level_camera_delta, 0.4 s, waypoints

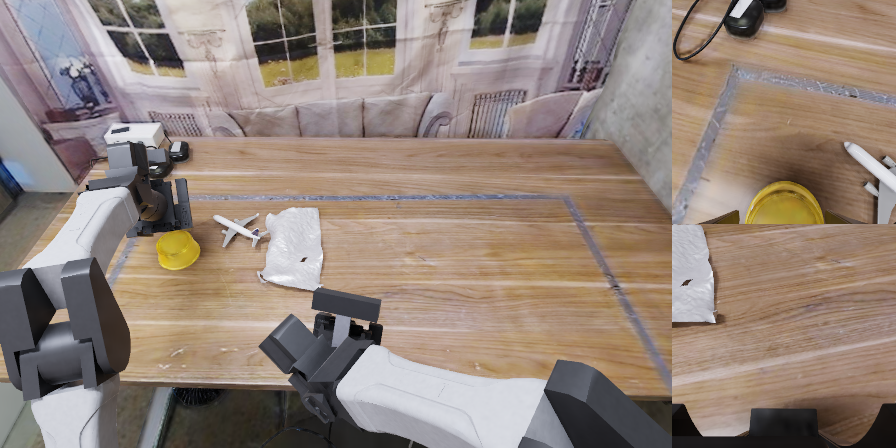R 11 629 284, 21 66 72, 97 -2 -26, 47. L -358 603 559, -13 75 65, 98 0 20, 74. Camera 669, -1 72 69, 100 1 0

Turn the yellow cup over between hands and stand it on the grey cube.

R451461546501488501456 L503500501500501500500
